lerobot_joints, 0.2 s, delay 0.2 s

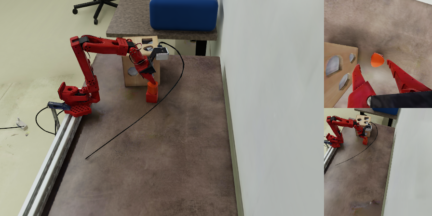R joints -24 -10 30 45 90, 212 99 98, 39 16 -90, 36 -93 -1, 57. Camera 341 -739 728, -8 74 -67, 99 11 -1
{"j1.pos": -23.9, "j2.pos": -10.3, "j3.pos": 29.6, "j4.pos": 45.1, "j5.pos": 90.1, "grip.pos": 50}

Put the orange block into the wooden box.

{"j1.pos": -23.4, "j2.pos": -9.6, "j3.pos": 29.2, "j4.pos": 45.7, "j5.pos": 89.6, "grip.pos": 51}
